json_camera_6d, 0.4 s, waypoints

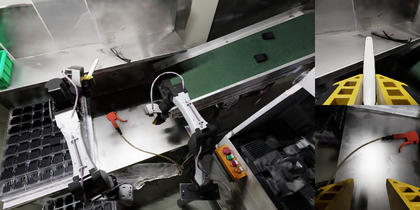R -29 72 875, -63 60 50, -42 -80 42, 44. L -311 -122 731, 19 -70 69, 98 16 -11, 15. Camera 983, 2 -57 -82
{"right": {"position": [-0.029, 0.072, 0.875], "rotation": [-0.654, -0.054, -0.755, -0.422, -0.802, 0.423], "gripper": 0.044}, "left": {"position": [-0.311, -0.122, 0.731], "rotation": [0.032, -0.693, -0.720, 0.981, 0.161, -0.111], "gripper": 0.015}}

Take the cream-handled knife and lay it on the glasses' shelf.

{"right": {"position": [-0.029, 0.072, 0.875], "rotation": [-0.654, -0.054, -0.755, -0.422, -0.802, 0.423], "gripper": 0.045}, "left": {"position": [-0.387, -0.192, 0.758], "rotation": [-0.077, -0.791, -0.608, 0.954, -0.236, 0.186], "gripper": 0.000}}
